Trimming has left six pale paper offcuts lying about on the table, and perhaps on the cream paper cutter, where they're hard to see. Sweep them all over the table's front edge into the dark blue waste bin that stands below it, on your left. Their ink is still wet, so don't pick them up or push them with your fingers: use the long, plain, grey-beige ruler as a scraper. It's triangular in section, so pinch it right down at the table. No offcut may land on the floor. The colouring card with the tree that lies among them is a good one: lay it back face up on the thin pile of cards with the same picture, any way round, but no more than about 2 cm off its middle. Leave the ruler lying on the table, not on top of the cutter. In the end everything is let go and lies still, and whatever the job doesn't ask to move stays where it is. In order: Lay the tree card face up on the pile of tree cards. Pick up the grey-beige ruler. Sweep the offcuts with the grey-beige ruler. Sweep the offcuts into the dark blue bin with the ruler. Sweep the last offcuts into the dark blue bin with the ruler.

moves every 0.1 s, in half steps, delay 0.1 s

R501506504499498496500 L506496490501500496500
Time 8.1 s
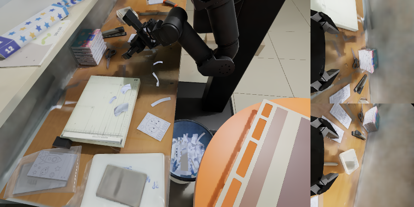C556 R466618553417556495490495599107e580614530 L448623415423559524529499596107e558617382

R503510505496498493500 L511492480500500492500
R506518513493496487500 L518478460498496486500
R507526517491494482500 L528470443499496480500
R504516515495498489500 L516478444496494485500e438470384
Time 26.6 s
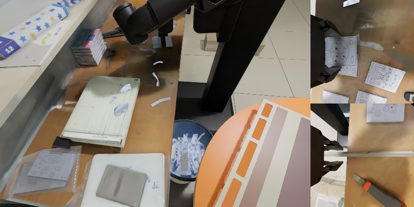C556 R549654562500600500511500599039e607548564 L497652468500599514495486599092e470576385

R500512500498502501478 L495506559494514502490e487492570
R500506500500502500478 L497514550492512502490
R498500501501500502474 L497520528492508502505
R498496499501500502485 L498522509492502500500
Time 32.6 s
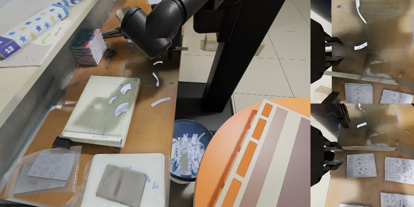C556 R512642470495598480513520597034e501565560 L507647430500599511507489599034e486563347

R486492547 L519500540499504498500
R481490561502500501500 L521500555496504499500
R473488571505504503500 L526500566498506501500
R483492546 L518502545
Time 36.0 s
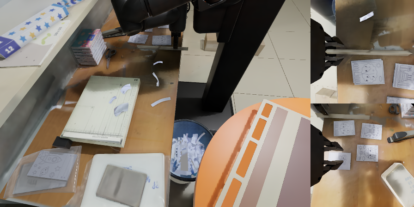C556 R494633522488599490513511598034e551548586 L517648455501600506513494599034e466571392

L501530498496484501491
L501524479496486499486
L498514461496488499491
L492508440496492499493
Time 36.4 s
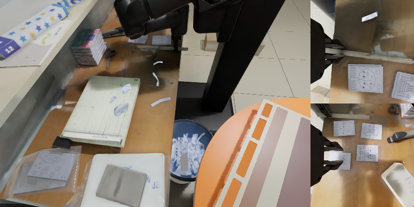C556 R494633522488599490513511598034e552548586 L516653453500600505504495600021e468574392

L494504429
L491502444
L492500446
L489500437498500501500
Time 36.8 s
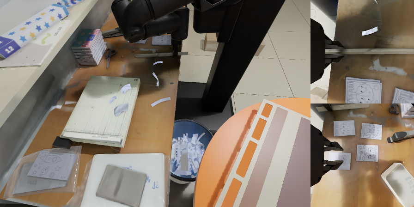C556 R494633522488599490513511598034e552548586 L515653441501600503502497600017e468570382

L492502440
L492502440494500502500
L492500432
L492500440e528468426
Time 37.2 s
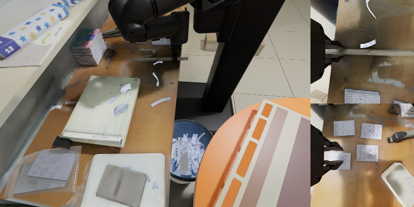C556 R494633522488599490513511598034e552548586 L513653430500600502502498600017e470564371

L492500438496502499500e537464420
L492502430498504499500
L492502438
L492500438496504501500
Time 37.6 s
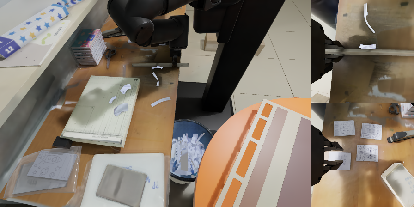C556 R494633522488599490513511598034e552548586 L512653417501600501505499600017e477555356

L494500431498508501500
L492500440498506501500e553452441
L490500439499506502500e559452443
L488500431499506502500
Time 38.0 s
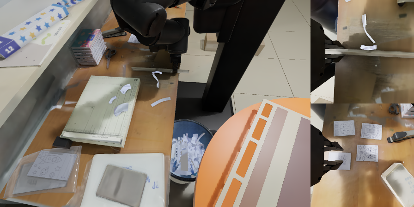C556 R494633522488599490513511598034e552548586 L512653406501600501511499599017e485544346

L489502437
L489502435497506503500
L491502428499510502500
L493502434496506501500e522450496
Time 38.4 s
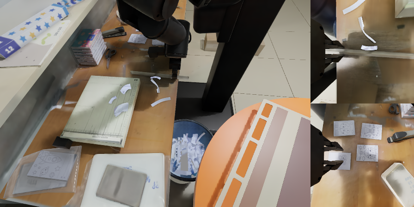C556 R494633522488599490513511598034e552548586 L511653394500600502516498599017e491533342

L493500434496506501500e522454496
L490500430498506501500
L492502438496506501500
L492498446
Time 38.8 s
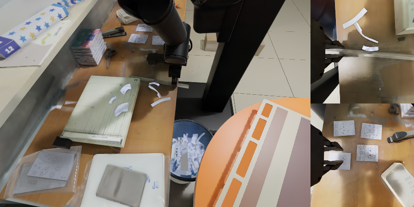C556 R494633522488599490513511598034e552548586 L510653381500600501520499598017e493523343

L494494446498502501500
L500484454494506502513
L511476472490508503513e514470505
L522478490490508503514e514488496
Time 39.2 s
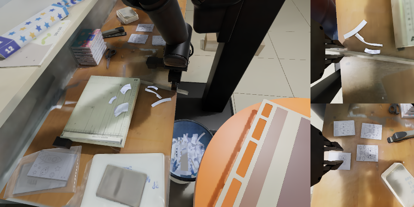C556 R494633522488599490513511598034e552548586 L510651372499600499524502597024e494517346

L525486500490508503507
L524492504492508500500
L524494506494506500500
L519496503496506501500
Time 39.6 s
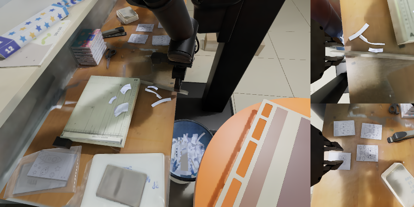C556 R494633522488599490513511598034e552548586 L513648371497600491530509595034e495516346

L516498504
L515498502496502499500
L515498502496504501500
L516498506498504501500e511512487
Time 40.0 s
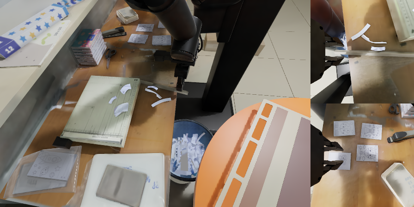C556 R494633522488599490513511598034e552548586 L516647372496599489533512594034e495517345

L515498502496502499500e511510487
L507498504
L501500504
hold
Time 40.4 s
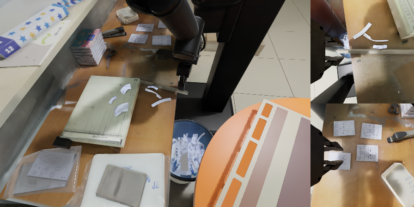C556 R494633522488599490513511598034e552548586 L518646372496599487534514593034e496519343

hold
L500502500495502503500
L500504500491502504500
L508510506483500505500
L507512504473500509500
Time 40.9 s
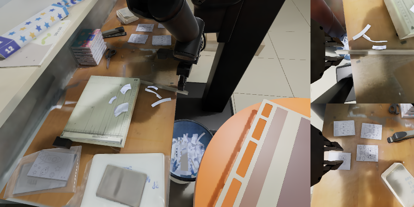C556 R494633522488599490513511598034e552548586 L517647371492598480534522591034e498524340

L511516511472500510500
L511516511470502512500
L506520509476500511500
L504522501487498506500
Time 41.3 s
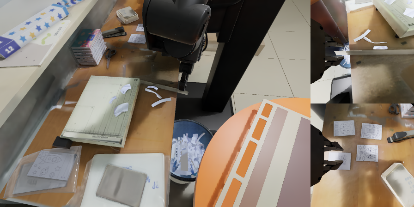C556 R494633522488599490513511598034e552548586 L519649372484589458533545583034e504545332

L500514500489498505500
L498514494490500503500e238526673
L503522495490504501500e256546687
L509526496493506498490e344552645
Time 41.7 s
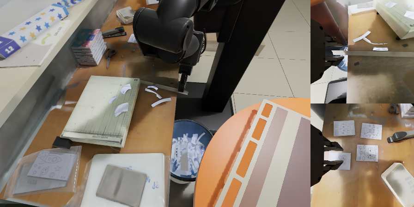C556 R494633522488599490513511598034e552548586 L517652371482586453528551581034e496553338

L510522499497506497490e434540578
L508508498499502498481
L504500501502500499486
L510490506506500498491
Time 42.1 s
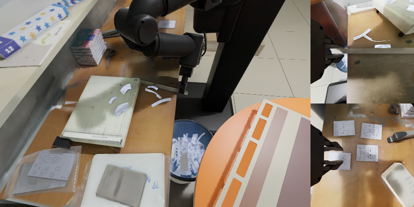C556 R494633522488599490513511598034e552548586 L518654370481585452531552580019e479558353

L515482510509498496494e496484501
L537482515517492493494e510486483
L555484519523488492494
L571488512524482489504
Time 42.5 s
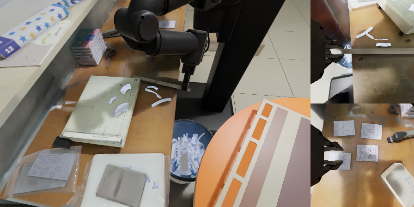C556 R494633522488599490513511598034e552548586 L523652374485591460530542586017e480556351

L570492513525484491500
L553496505515488494500
L545496507514488492500e540492463
L541498514519486493500e540486465
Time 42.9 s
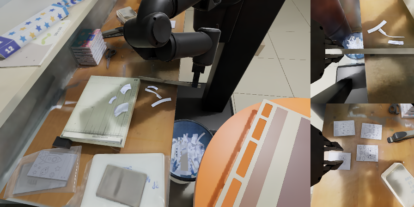C556 R494633522488599490513511598034e552548586 L535650377493596475523526594017e488556344

L534496510515486496500
L526498512516486498500
L520502511516486498500
L515502509512488497500
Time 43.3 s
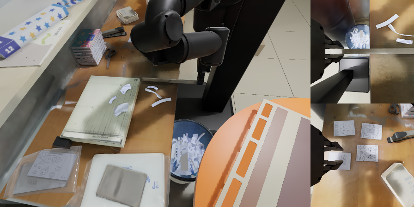C556 R494633522488599490513511598034e552548586 L541650381498599488514513598017e494554339

L510502506508492498500
L505504505508492498500
L505508505507492496500
L505510503505494497500
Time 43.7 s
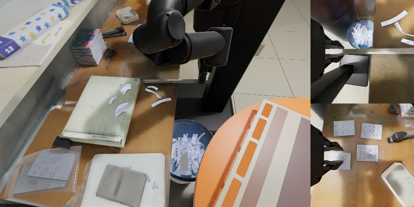C556 R494633522488599490513511598034e552548586 L543650383501600495507505600017e495554338

L502510501
L499508498
L501506498
L502504499
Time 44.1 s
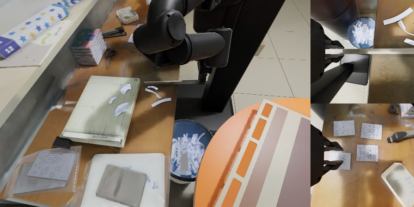C556 R494633522488599490513511598034e552548586 L544652383502600497505503600017e495554338

hold
hold
L503500497
L503500497
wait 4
L499500496499496498500
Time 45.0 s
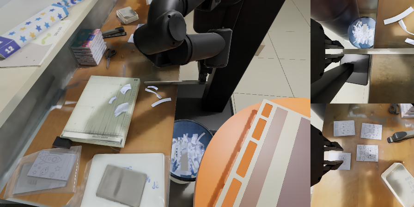C556 R494633522488599490513511598034e552548586 L544652383502600497505503600017e495554338

L497500495499494498500
L492500492500486500500
L491498488500480500500
L490498486500478500500
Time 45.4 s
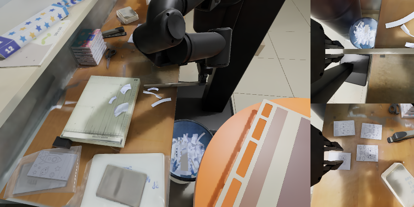C556 R494633522488599490513511598034e552548586 L543652381503600497497504600017e495553338

L490498486500476500500
L488498487500476500500
L488498487500476500500
L488498485500476500500
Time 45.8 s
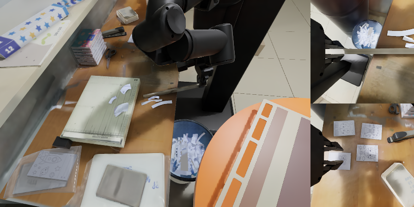C556 R494633522488599490513511598034e552548586 L542652378504600497479504598017e495551338

L488498485500478500500
L487492491500482500500
L485486500501484502500e500470500
L475462507501482502500e487448512
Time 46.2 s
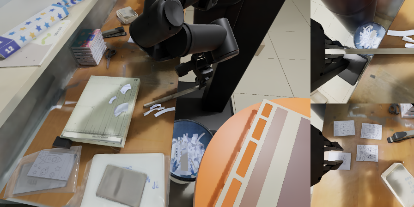C556 R494633522488599490513511598034e552548586 L540651375505600498465504593017e494546338

L467442509501480502500
L449428509503478503500
L463450501500482500500e739286449
L442430507501468504500e947290469
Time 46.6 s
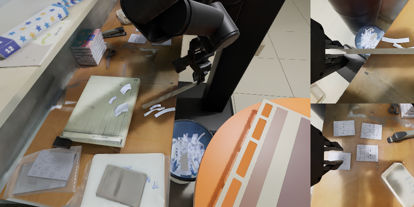C556 R494633522488599490513511598034e552548586 L537643374507600496456506590017e496530340

L421428523506462507500e947356483
L401426539513456509500e905412492
L394430559520454511500e855468491
L374444573524458514500e782530477
